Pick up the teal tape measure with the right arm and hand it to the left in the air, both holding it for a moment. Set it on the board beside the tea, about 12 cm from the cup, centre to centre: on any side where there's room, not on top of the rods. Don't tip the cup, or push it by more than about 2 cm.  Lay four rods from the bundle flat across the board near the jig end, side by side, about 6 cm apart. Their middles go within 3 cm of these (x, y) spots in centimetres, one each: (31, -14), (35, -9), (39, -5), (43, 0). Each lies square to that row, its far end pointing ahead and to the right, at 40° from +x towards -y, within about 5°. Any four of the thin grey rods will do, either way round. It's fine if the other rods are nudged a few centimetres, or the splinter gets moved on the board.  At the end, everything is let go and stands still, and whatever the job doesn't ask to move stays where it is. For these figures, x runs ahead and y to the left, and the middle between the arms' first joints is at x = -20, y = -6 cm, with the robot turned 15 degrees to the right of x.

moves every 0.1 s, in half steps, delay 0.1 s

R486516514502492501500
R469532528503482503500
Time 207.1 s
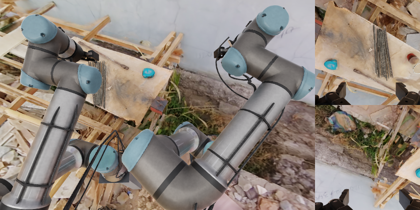C560 R581640390500588547400500499088 L423639387496587549400498496088

R441562553508466508500
R417586576509450510500
R396606593512438512500
R381620604514430514500
R372628611515426515500
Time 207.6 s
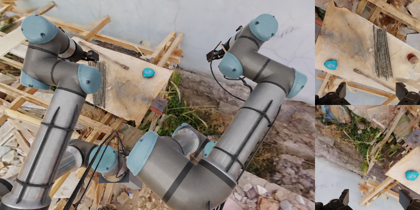C560 R571651400485586549403497477088 L423639387496587549400498496088

R366634613515424515500
R366636615515424515500
R364636615515424515500
R364636615515424515500
R364638615515422517500
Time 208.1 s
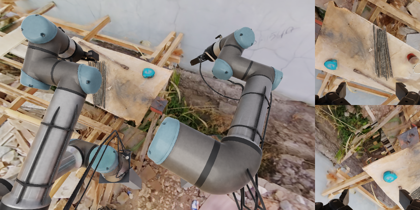C560 R552671418460580545420493441088 L423639387496587549400498496088

R364638613515422517500
R364638613515422517500
R366636615517422516500
R366636615517422516500
R364638613517424516500
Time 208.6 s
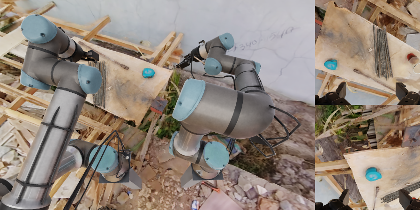C560 R532691435438573529451493413088 L423639387496587549400498496088

R363638610515426515500
R360642602514432514500
R358646593512438514500
R363642575511450511500
R368636558510460508500
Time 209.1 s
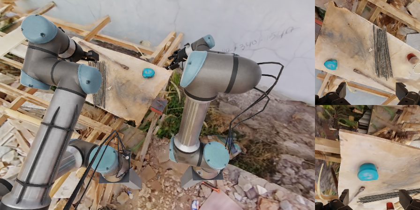C560 R511712451426566510485498401088 L423639387496587549400498496088

R389614538506474507500
R406594524503484503500
R436564513501492503500
R458540507
R477522503
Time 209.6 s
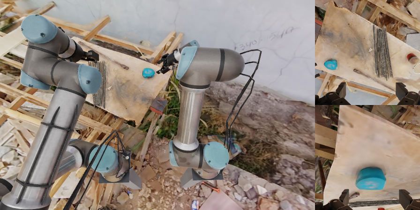C560 R497727456423564503496500400088 L423639387496587549400498496088

R488512502
R493506501
R496504500
hold
hold
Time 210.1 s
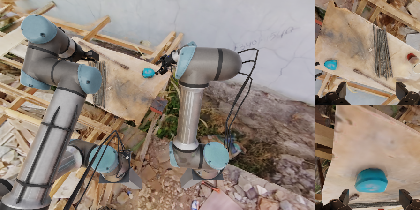C560 R496728456423564503496500400088 L423639387496587549400498496088

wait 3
R490512502500498500500
R478526506500496500500
R463538506
R452548506
R446550506
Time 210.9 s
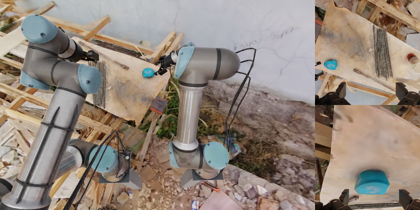C560 R493731456423564502498500400088 L423639387496587549400498496088

R443552502
R447546502
R454540501
R467528501
R478518500
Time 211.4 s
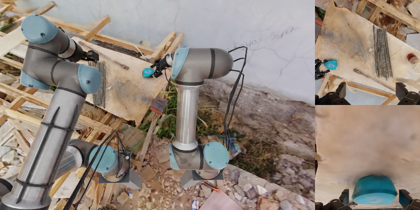C560 R485738457423564501498500400088 L423639387496587549400498496088

R489510500
R494506500
hold
hold
hold
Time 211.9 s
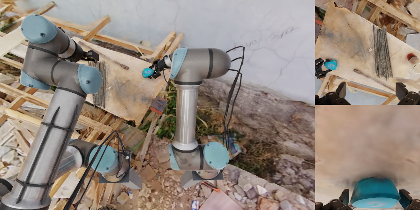C560 R483740457423564501498500400088 L423639387496587549400498496088

hold
hold
R502498501500498500460
R502498501500500500460
R502498501500498500460
R500500500
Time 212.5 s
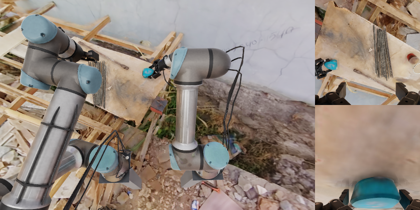C560 R483740457423564501498500400080 L423639387496587549400498496088

R502500501500500500460
R502500501500500500460
R502478501500500500460 L502512520495490496500
R500456500500500500460 L503524540490478494500
R493414497501504498490 L506548578481458488500
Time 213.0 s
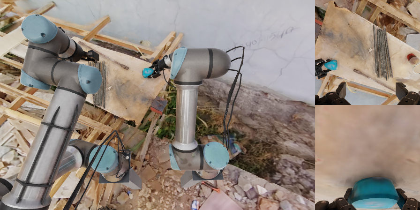C560 R483739457423564500499499400077 L423640388496587548400499494088

R483376495503506499490 L508566612475440483500
R452358485501516498490 L510582638468426478500
R421350472500524500490 L513594657464416477500
R385370459500534500490 L513602668461412475500
R358388450500544500490 L515606673459408474500
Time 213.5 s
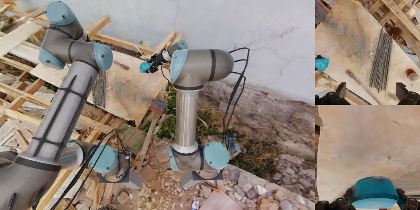C560 R477720455424565506492500400077 L424650406491594532408505460088

R339410444502550501490 L517612674459408472500
R326424439501554503490 L519618674459408472500
R330434440501552503490 L527634660462416476500
R334440440501552503490 L534650648466424477500
R363450450501542503490 L540654616474442485500
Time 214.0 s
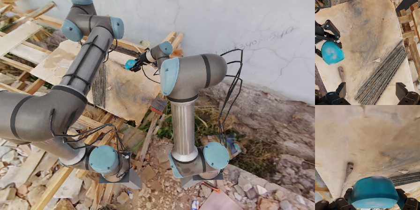C560 R453709447429565525466500406077 L428668432495600509437504423088

R388458458501536503490 L545656590481458488500
R423470470501524503490 L541636563488474493500
R451478482501514503490 L537616541493484495500
R473484491502508501490 L528582522496492498500
R484490496 L517552511
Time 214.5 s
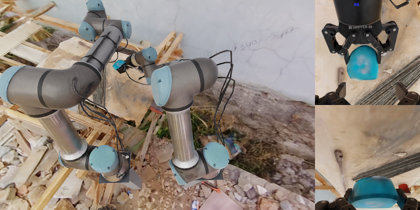C560 R440705442433565536453500412077 L433688443500600500452500412088

R493492497 L511530505
R494494498 L506516502
R496494498 L502508501
R498496499 L502504501
hold
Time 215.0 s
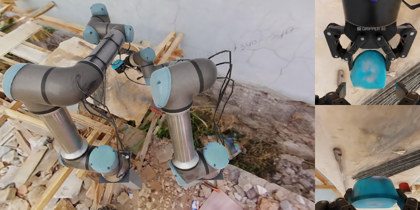C560 R439704442433565537452500412077 L435691444500600500452500412088

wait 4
L497516501
L497534503
L497550503500502500500
L497562503
L497564503
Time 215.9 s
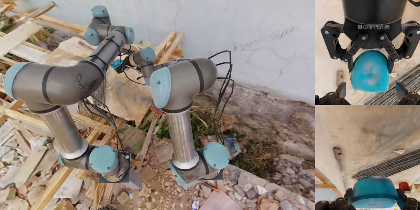C560 R439704442433564537452500412077 L435696444499600500452500412088

L497562501
L497556501
L497550501
L497536501
L498524499
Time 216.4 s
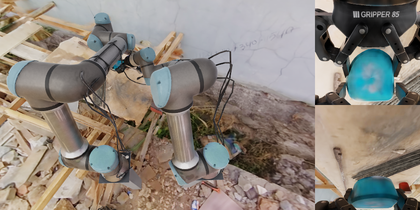C560 R439704442433564537452500412077 L435704444499600500452500413088

L498514499500500500460
L498508499500500500460
L500504500500500500460
hold
L500500500500500500460
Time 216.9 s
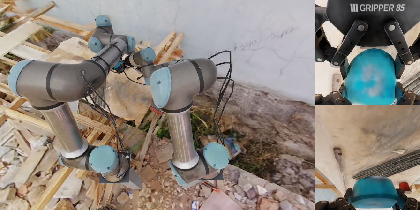C560 R439704442433565537452501412077 L435706444499600500452499413076

L499500502500500500460
L499500502500500500460
L499500502500500500460
hold
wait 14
R499498497499500502514
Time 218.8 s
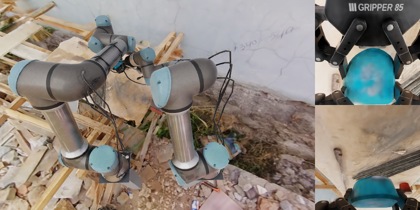C560 R439704442433565537452500412077 L435706444499600499452499413076

R499498497499500502510
R499498497499500502510
R498498499499500502510
R515480489500498500510
R534466481
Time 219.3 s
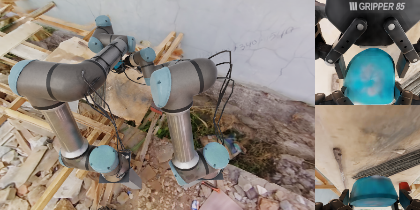C560 R439704442433564536452500412087 L435707444499600499452499413076

R563442468
R585424457500502500500
R609420452498506499500 L475496507501506498490
R625422448499508497500 L452496512501510498490
R651432448495516496500 L407496526500520500490
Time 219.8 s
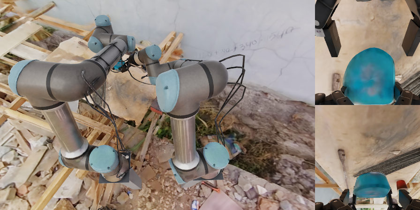C560 R450694436433565537451499413087 L433706445500600500451500413076

R672442446494522493500 L370496537500528500490
R689450446492526492500 L336494547500534500490
R702454445491530490500 L314494553500540500490
R709458446491532490500 L299494555500542500490
R713460446489532489500 L294494558500544500490
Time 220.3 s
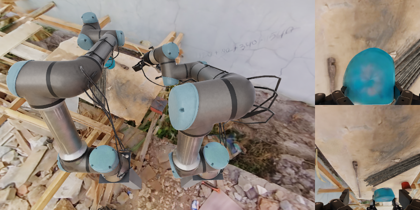C560 R477686429441568542441498419087 L411705452500600500437500422076

R714460444489532489500 L291494556500544500490
R714460444489532489500 L290494558498544499490
R715462442489532489500 L290494558498544499490
R715462442489534489500 L290494558498544499490
R715462442489534489500 L290494558500544500490
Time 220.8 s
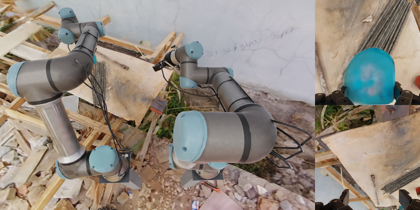C560 R510680421452574547428498431087 L380704461500600500421500439076

R715462442491534490500 L291494556500544500490
R713460441491534490500 L291494556500544500490
R713460441490532492500 L289496555500544500490
R705462444490532492500 L299526551500542500490
R698462446490530492500 L310556545498540499490
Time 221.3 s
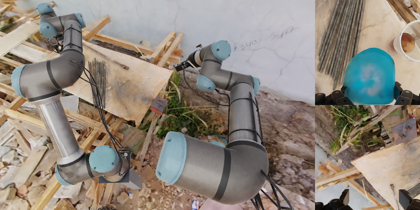C560 R542674413465579551417499444087 L348702470500600500409500458076

R668466455492526492500 L357608525498532499490
R637470462492520492500 L401650509498522499490
R593480474495514496500 L444674494500514500490
R557486483497508497500 L473686487500508500490
R530492491 L489666485
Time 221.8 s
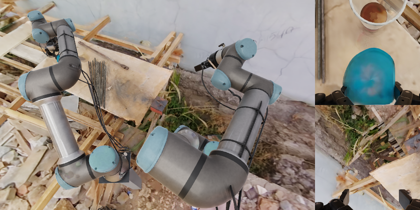C560 R564670407473582551411499454087 L331721473500600500404500471076

R515494495 L497642486
R508496497 L500608489
R504498500 L501582492
L502554494
L502536496
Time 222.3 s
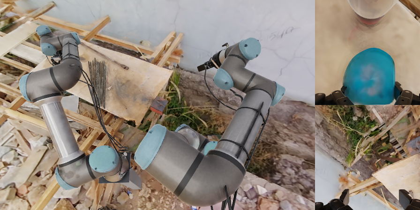C560 R565669406474582551411500455087 L330738472500600500404500472076

L501522498
L501512498
L501508498
L501506498
L501504498
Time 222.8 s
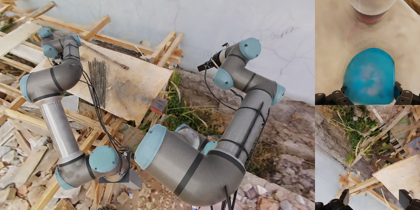C560 R566669407474582551411500455087 L330741472500600500404500472076

hold
hold
hold
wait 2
L500500500500500500514
L500500500500500500512
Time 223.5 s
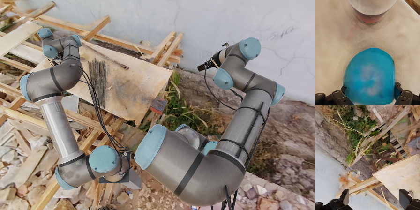C560 R565669407474582551411500455087 L330741472500600500404500472076

L500500500500500500512
L500500500500500500512
L500478500500500500512
L500456500
L511414500
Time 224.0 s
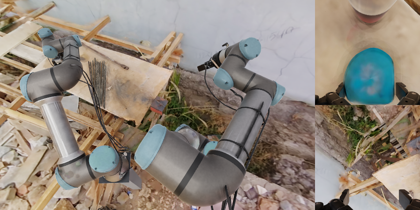C560 R565669407474582551411500455087 L330741471500600499404500472088

L518376503
L565388505500504506500
L610412507498506510500
L649448506499510513460
L675478506498512514460
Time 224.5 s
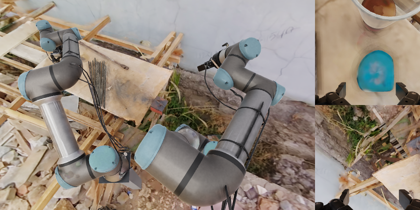C560 R565669407474582551411500455087 L339727472498600499404497473088

L689494505498512516460
L695502505498514516490
L699508505498514516460
L699510505498514516460
L699514505498514516460
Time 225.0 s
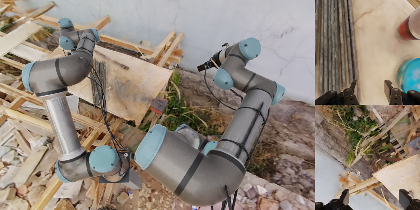C560 R565669407474582551411500455087 L367727473489599497403489480048

L699518505498512516463
L680532503498510514466
L661546504500508511477
L625554502500506506491
L594556502500504504500
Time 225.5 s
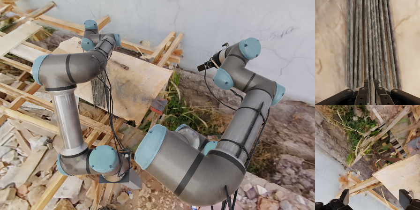C560 R565669407474582551411500455087 L394732473482598497403482486011

L560542501
L536530502
L519518501
L511510500
L506504500
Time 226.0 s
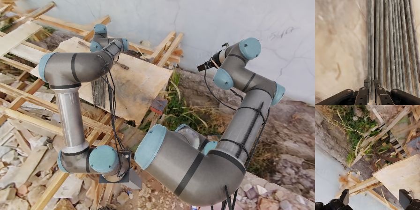C560 R565669407474582551411500455087 L401737473481598497403481487011

L504502502
L502502501
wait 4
L498500499
L498502499
L498504499
L498506499
L498508499
L498508499
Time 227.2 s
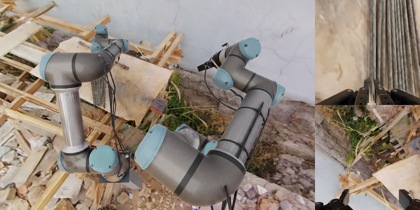C560 R565669407474582551411500455087 L402738473481598497403481487011

L498508499
L498508499
L497508501
L497508501
L498508499
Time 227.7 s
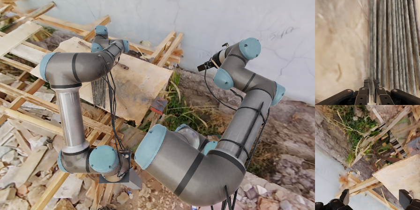C560 R565669407474582551411500455087 L401739473481598497403481487011

L498508499
L498508499
L498508499
L500508500
L500508500
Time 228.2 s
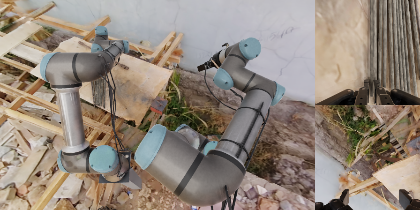C560 R565669407474582551411500455087 L401740473481598497403481487011

L500508500
L500506500
L500500500
hold
L500498500
L500496500
L500494500
L500494500
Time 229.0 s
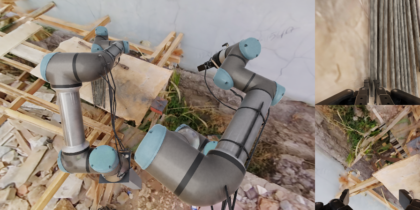C560 R565669407474582551411500455087 L401741473481598497403481487011

L500494500
L500498500
L500500500
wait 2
L502500501
hold
L506500502502500496500
L508500501502500494500
L518500503501500492500
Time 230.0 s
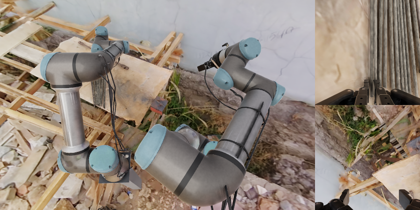C560 R565669407474582551411500455087 L402741474481598498403481487011

L529498503502500490500
L537498505502500490500
L545498506502500490500
L537498505501500492500
L526496504
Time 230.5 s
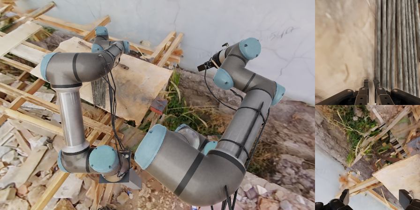C560 R565669407474582551411500455087 L406741474486599498402486487011

L514482493500500496506
L506468481500502496506
L504470443500504494506
L505478409502506490506
L507488379501508487500
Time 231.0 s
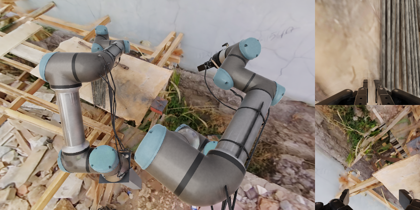C560 R565669407474582551411500455087 L408739472489599498401488487015

L507496362502510486500
L507502352502510486500
L509504348502510486500
L508504367502508486500
L507504384503508488500
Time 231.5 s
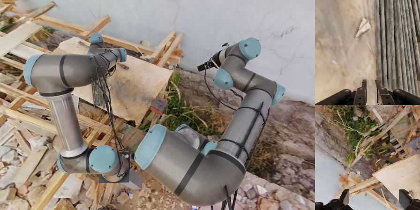C560 R565669407474582551411500455087 L409738449496600499400496492017

L505502420501506492500
L502500449502504494500
L501500472
L499498487
L500498494
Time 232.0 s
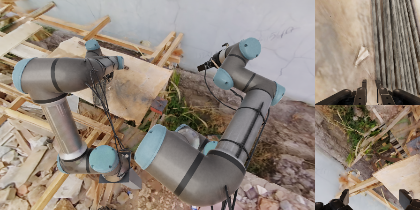C560 R565669407474582551411500455087 L410739440500600500400500495017

hold
hold
hold
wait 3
L501500503500496500494
L503502503500492500494
